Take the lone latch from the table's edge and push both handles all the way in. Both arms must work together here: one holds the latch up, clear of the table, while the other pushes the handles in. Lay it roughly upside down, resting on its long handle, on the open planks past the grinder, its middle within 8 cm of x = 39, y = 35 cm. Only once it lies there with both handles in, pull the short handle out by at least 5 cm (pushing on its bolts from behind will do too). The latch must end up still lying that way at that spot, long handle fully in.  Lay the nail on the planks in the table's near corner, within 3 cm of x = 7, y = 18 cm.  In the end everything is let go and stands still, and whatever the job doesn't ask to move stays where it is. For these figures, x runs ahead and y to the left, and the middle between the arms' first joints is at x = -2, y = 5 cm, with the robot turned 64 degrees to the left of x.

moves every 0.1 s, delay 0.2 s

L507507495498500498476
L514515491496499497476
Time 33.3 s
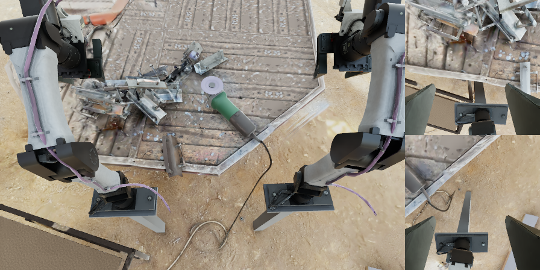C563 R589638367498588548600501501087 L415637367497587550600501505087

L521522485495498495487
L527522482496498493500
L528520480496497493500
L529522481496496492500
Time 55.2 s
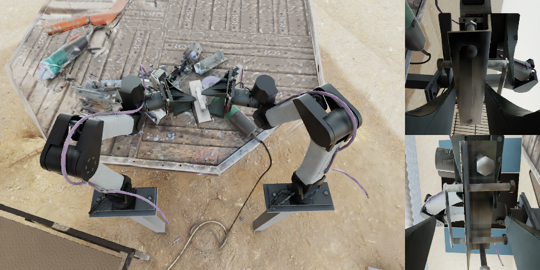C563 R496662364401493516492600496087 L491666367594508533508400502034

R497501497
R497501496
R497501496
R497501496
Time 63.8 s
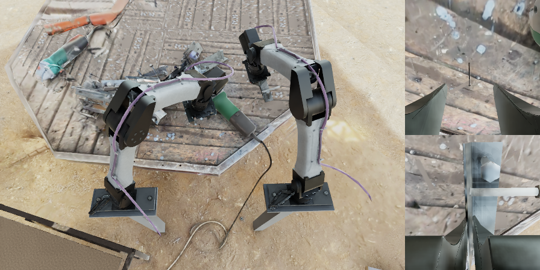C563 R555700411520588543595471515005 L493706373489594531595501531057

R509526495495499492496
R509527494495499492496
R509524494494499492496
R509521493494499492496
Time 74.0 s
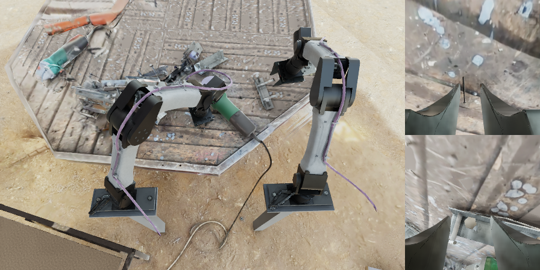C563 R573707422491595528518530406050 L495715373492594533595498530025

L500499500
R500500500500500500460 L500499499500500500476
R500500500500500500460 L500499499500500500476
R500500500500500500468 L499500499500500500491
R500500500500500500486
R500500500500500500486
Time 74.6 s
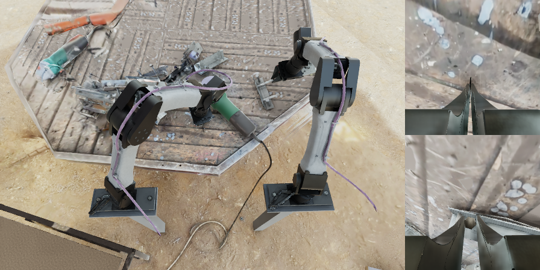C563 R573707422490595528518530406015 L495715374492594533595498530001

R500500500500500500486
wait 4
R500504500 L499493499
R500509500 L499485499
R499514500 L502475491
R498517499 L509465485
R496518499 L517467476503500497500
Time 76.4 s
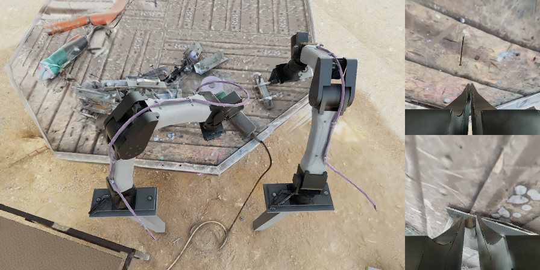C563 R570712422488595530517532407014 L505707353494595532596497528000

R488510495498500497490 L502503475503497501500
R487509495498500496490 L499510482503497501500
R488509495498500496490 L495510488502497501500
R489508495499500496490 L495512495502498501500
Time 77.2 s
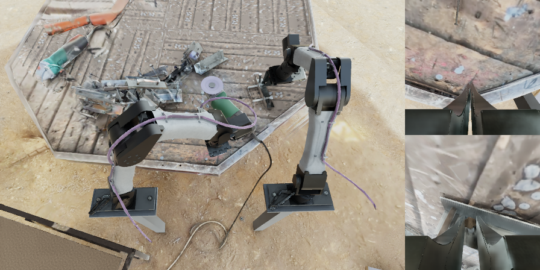C563 R563713421487595529517531406014 L509711340495594533595495530000

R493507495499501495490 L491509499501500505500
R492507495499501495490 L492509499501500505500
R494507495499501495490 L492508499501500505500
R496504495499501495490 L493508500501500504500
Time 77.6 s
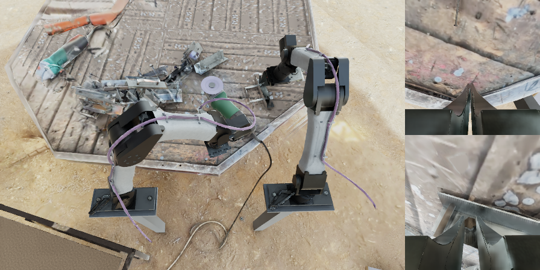C563 R561713421486595528517531406014 L509712340495594533595494531000

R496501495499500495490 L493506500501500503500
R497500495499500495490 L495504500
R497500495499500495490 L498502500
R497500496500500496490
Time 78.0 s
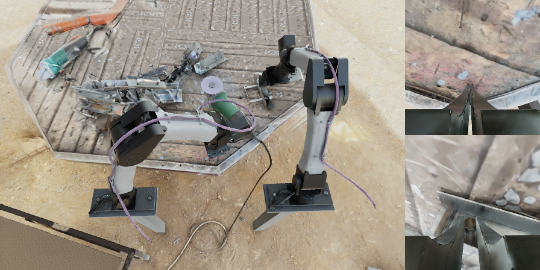C563 R561713421487595529517531406014 L508714340492594533595497531000

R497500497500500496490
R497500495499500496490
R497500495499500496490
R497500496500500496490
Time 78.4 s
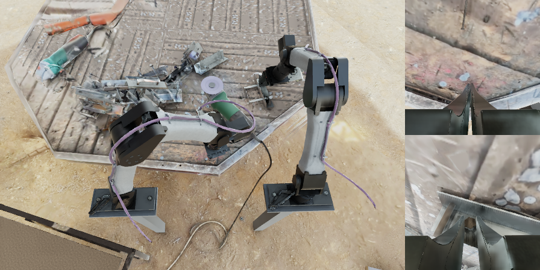C563 R561713421487595529517531406014 L507714340492594534595497531000

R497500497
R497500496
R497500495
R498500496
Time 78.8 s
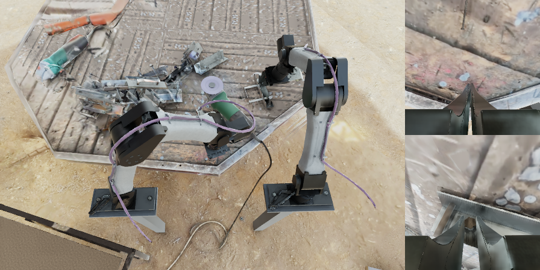C563 R560713421489595529517531406014 L507714340492594534595497531000

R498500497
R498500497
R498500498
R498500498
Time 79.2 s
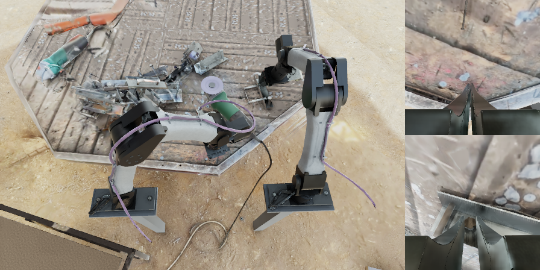C563 R560713421492595530517531406014 L507714340492594534595497531000

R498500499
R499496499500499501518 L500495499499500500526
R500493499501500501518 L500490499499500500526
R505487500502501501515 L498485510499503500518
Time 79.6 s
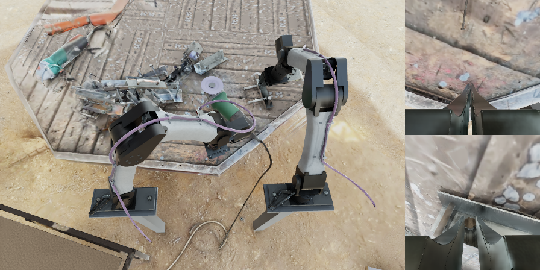C563 R560713420492595530517531406015 L507714340492594534595497531004

R509482502504502501500 L498480522500505499500
R515472504506503501500 L497479536500509498500
R520464507509504501500 L496480544500511498500
R519464510510504501500 L498482535500510498500
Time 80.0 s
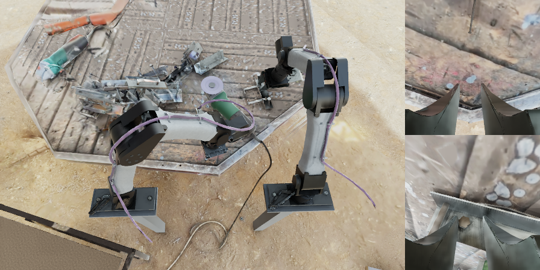C563 R560713418492596527517528406031 L505714342489594533596501529026

R519463511510504501500 L502484531500511497500
R517465511510503501500 L504486528500511497500
R515466510510503500500 L503487529500509497500
R515467510509503500500 L503488526500508497500
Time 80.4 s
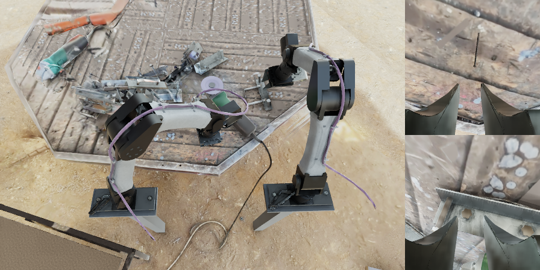C563 R563708417492595530515531406031 L501712351489594532598504522026

R513470511509503501500 L504490521500507497500
R513472511509503501500 L505495517500506497500
R513473511509503500500 L506498514500504497500
R512472512509502500500 L506500513500503497500
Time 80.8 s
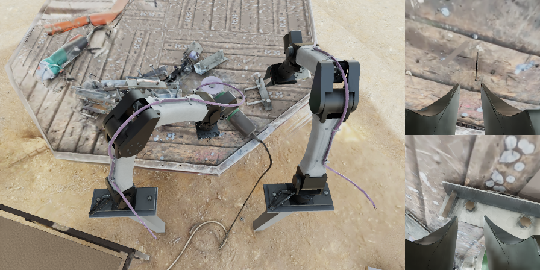C563 R564704416493594533514533407031 L499711357491594532599504516026

R512471513509502500500 L505501512500502497500
R513471512509503500500 L504501512500502497500
R513471512509503500500 L503501511
R512474512508503500500 L502500509
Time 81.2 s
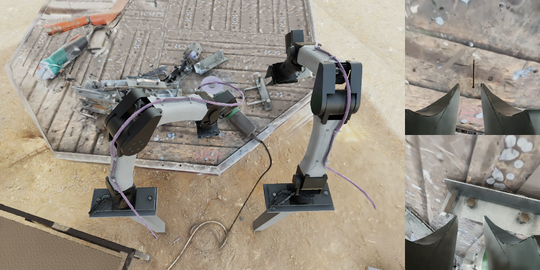C563 R565702416493594534514535407031 L500713359493594533599503513026

R512477511508502501500 L502499507
R512480511507502500500 L502497507
R511480511507502500500 L502497507
R510479512507502501500 L502497507
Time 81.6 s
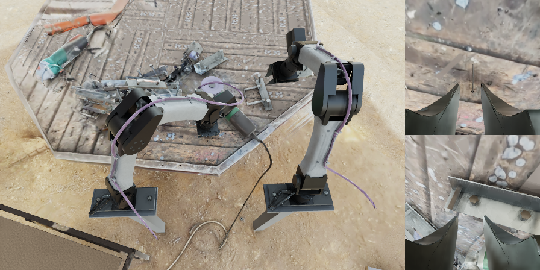C563 R565700416493593536514536408031 L500714359493594533599503513026

R510479512507502501500 L502497507
R508480511507502500500 L502497506
R504483510506501500500 L503497504
R501488508504500501500 L504497503
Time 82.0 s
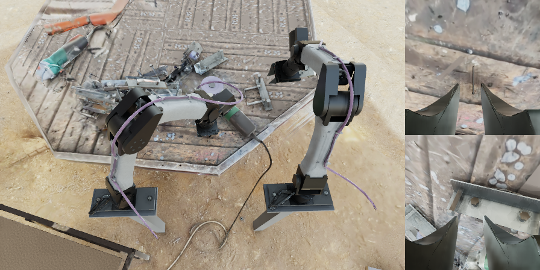C563 R567699416493593536512537408031 L499714360493594532599503513026

R500494506 L504497503
R500498503 L503497502
L501498501
hold
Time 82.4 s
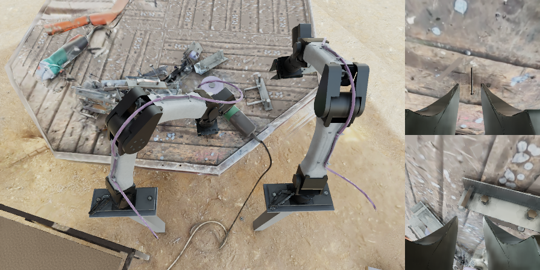C563 R568695419494591541511542410031 L500714361495595532599502512026

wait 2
R500502500
R500502500
R500502500
R500502500
R500503500
R500503499
R500503499
R500503499
R500503499
R500503499
R500502499 L500502500
R500503499 L499504500
R500502499 L498506499
R500503499 L496509497
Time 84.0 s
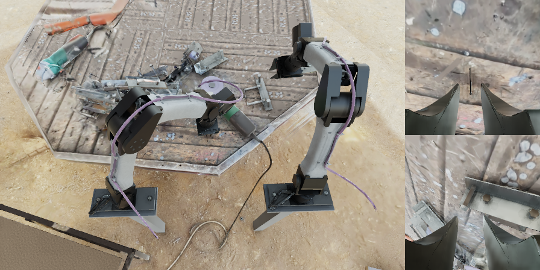C563 R568694419493591542511542410031 L500713361495594533599501512026

R500502499 L494512495
R500502499 L491514493498500503500
R500502499 L489515492497500504500
R500502499 L488514491497500504500
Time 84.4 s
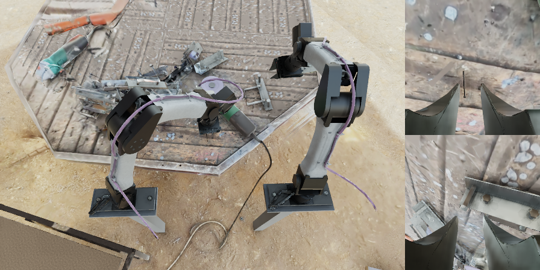C563 R568694419493591542511542410031 L502713363498594535599498512026

R500502499 L489513492497500504500
R500502499 L489513491497500504500
R500502499 L489513492497500504500
R500502499 L489513492497500504500
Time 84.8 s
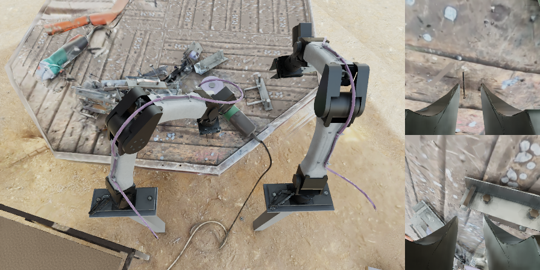C563 R568694419493591542511542410031 L502714363498594535599498512026

R500502499 L492510494498500503500
R500502499 L495507496
R500502499 L496505497
R500502499 L496505497
